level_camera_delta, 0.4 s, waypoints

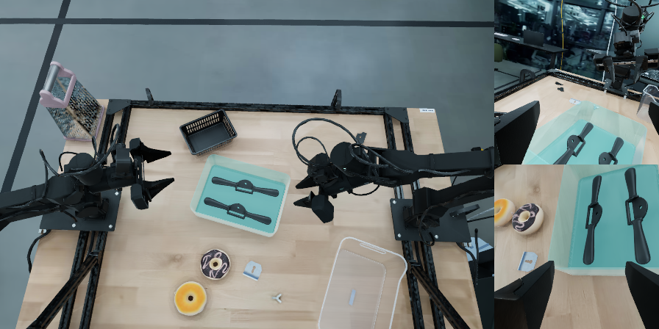R 139 872 308, -77 64 -8, 19 34 92, 52. L -193 827 365, 98 -1 22, 21 -21 -96, 80. Camera 1029, 1 91 41, 100 -1 0

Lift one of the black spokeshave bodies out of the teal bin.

R414562485501497424479
